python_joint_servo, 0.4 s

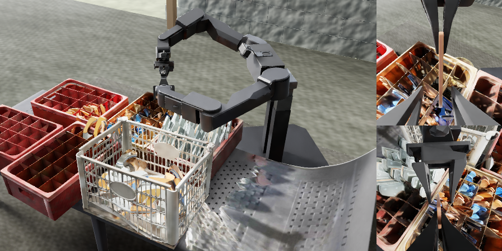R joints -109 34 116 -80 -96 47 21, 486 -51 327, 3 79 -62, 100 -4 0, 3. L joints 84 -30 -86 74 83 -48 -29, 492 -4 282, -3 -87 -50, -100 4 -1, 40. Camera 540 1632 1198, -8 -82 -56, -99 10 0
right.servo_j([-1.901, 0.595, 2.030, -1.388, -1.677, 0.814, 0.370])
right.gripper.move(0.003)
left.servo_j([1.467, -0.522, -1.506, 1.297, 1.455, -0.837, -0.498])
left.gripper.move(0.040)

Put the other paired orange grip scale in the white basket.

right.servo_j([-1.897, 0.595, 2.028, -1.391, -1.670, 0.811, 0.368])
right.gripper.move(0.000)
left.servo_j([1.464, -0.516, -1.507, 1.299, 1.455, -0.835, -0.501])
